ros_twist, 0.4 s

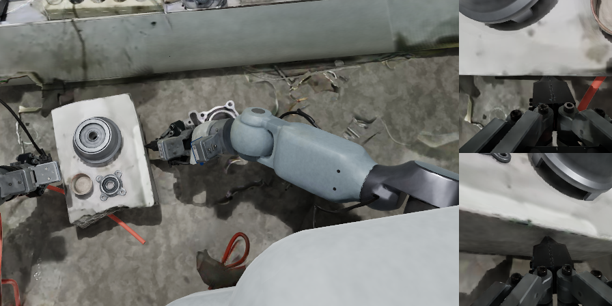R 421 209 87, 21 78 -59, 89 9 45, 0. L 402 413 88, 34 -30 -89, -94 -7 -34, 0. Camera 96 70 1184, 25 -4 -97, -15 -99 0

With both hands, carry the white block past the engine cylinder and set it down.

right_twist: {linear: {x: 0.000, y: 0.014, z: 0.061}, angular: {x: 0.05, y: -0.02, z: 0.00}}
right_gripper: {position: 0.000}
left_twist: {linear: {x: 0.000, y: -0.012, z: 0.044}, angular: {x: -0.02, y: -0.02, z: -0.02}}
left_gripper: {position: 0.000}
